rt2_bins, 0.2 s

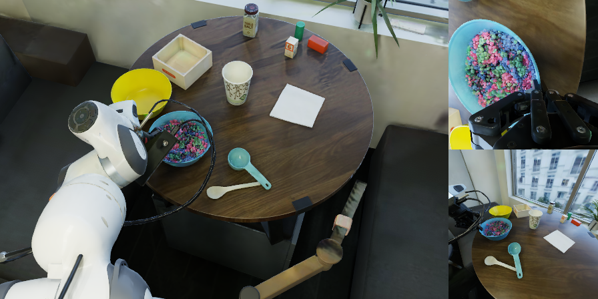R 419 151 63, 39 -15 -91, -85 31 -42, 4. Camera -111 -260 1074, 51 21 -83, 38 -92 0

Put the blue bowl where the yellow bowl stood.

0 131 118 145 128 128 116 254
